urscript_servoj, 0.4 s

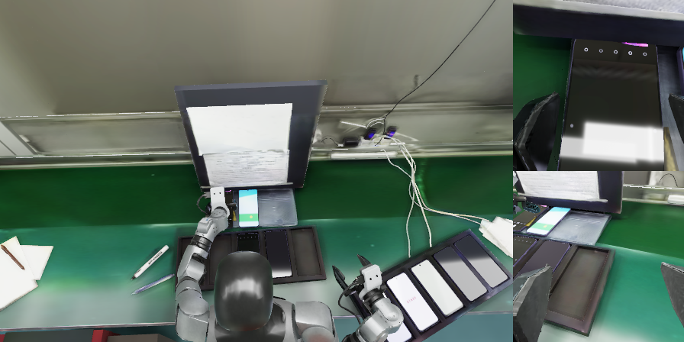R joints 16 -15 -70 -39 24 47 80, 168 -276 171, 88 39 -26, 39 -92 -7, 80. L joints -57 24 -25 33 -59 40 36, 449 119 33, 75 3 -66, 8 -100 5, 79. Camera -113 -19 1086, 56 1 -83, -1 -100 -2
servoj([0.2858, -0.2545, -1.2242, -0.6856, 0.4187, 0.8254, 1.3888]) # right
rq_move(0) # right
servoj([-0.9930, 0.4178, -0.4342, 0.5689, -1.0362, 0.6941, 0.6276]) # left
rq_move(1) # left

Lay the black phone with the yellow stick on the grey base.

servoj([-0.9894, 0.4138, -0.4386, 0.5812, -1.0321, 0.6764, 0.6150]) # left
rq_move(0) # left
